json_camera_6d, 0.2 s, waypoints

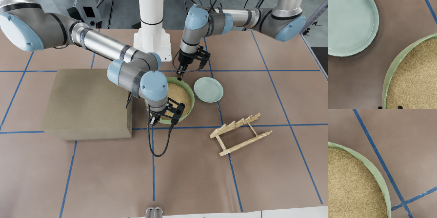R -22 32 711, 1 32 95, -43 85 -29, 31. L 89 -173 807, -11 52 85, -43 75 -51, 25. Camera 808, 5 -42 -91
{"right": {"position": [-0.022, 0.032, 0.711], "rotation": [0.901, 0.408, -0.145, -0.433, 0.855, -0.287], "gripper": 0.031}, "left": {"position": [0.089, -0.173, 0.807], "rotation": [0.898, 0.416, -0.141, -0.426, 0.749, -0.508], "gripper": 0.025}}

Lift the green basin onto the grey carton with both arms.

{"right": {"position": [-0.017, 0.042, 0.727], "rotation": [0.925, 0.363, -0.111, -0.379, 0.878, -0.291], "gripper": 0.040}, "left": {"position": [0.082, -0.172, 0.827], "rotation": [0.924, 0.361, -0.123, -0.371, 0.774, -0.513], "gripper": 0.040}}
